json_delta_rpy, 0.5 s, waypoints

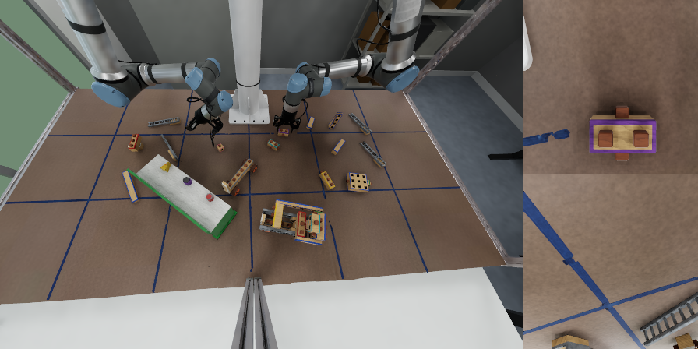R 224 -327 107, -15 -75 -65, 94 -31 15, 43. L 241 206 68, 0 -1 -100, 20 98 -1, 78. Camera 857 1 809, -41 7 -91, 6 100 5

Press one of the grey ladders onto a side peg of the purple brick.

{"right": {"position": {"x": -124.3, "y": -105.7, "z": -10.3}, "rotation": {"roll": -2.9, "pitch": 9.2, "yaw": 24.8}}, "left": {"position": {"x": 0.2, "y": 0.0, "z": 0.0}}}
